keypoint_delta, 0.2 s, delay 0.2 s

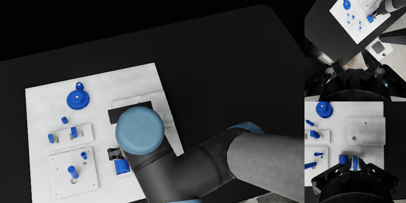R -33 714 276, -6 97 24, 97 0 25, 23. L -285 433 96, -2 100 0, 90 2 -44, 85. Camera 757, 1 86 51, 100 -1 0

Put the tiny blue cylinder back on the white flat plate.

R500475501499500500499500500 L500500500504500498496500502
